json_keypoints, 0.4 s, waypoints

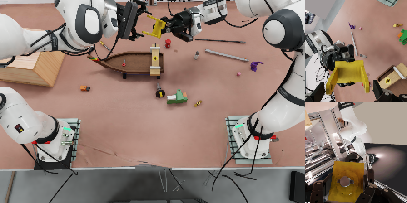R 385 -29 379, -54 82 19, -74 -57 35, 58. L 366 20 422, 27 -73 -63, -61 37 -70, 88. Camera -225 8 1027, 37 -1 -93, -2 -100 0
{"right": {"points": [449.8, -127.5, 356.2, 414.2, -6.7, 365.7, 355.9, -51.6, 393.0]}, "left": {"points": [333.8, 107.5, 497.7, 333.2, 40.2, 384.6, 399.7, 0.1, 460.0]}}

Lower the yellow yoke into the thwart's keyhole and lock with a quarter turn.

{"right": {"points": [449.7, -127.6, 355.9, 399.3, -18.1, 372.1, 370.5, -40.3, 385.6]}, "left": {"points": [333.8, 107.5, 498.9, 346.5, 32.2, 400.7, 386.6, 8.1, 446.1]}}
